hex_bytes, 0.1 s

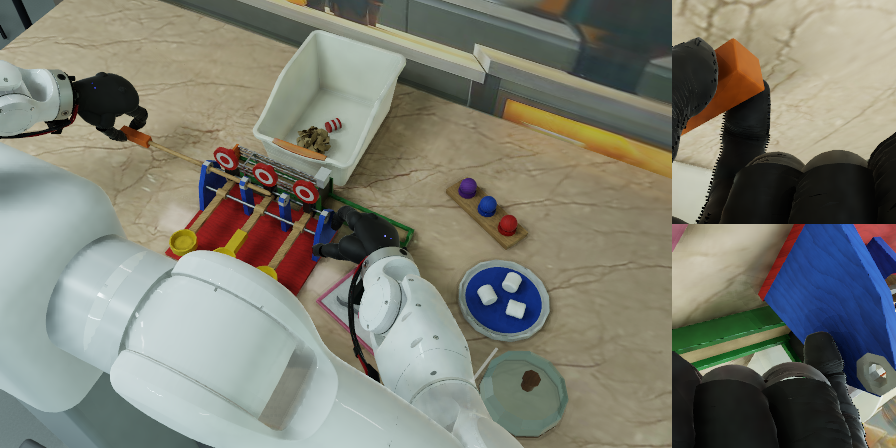R -8 904 613, -80 52 30, -45 -20 -87, 52, tips -39 -111 199, -30 -176 194, -18 -125 116, -7 -127 104, 11 -118 94. L -376 877 836, 26 95 -14, 48 0 88, 15, tips -5 143 202, -5 159 188, -20 130 109, -8 128 98, 9 125 91. Camera 964, 0 81 59, 100 0 0

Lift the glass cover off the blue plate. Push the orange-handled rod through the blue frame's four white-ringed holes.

8008008008008008006598008008008008008008008008008008008008008008007E180280A800800800FFF800800800800800800800800800800800800800800800
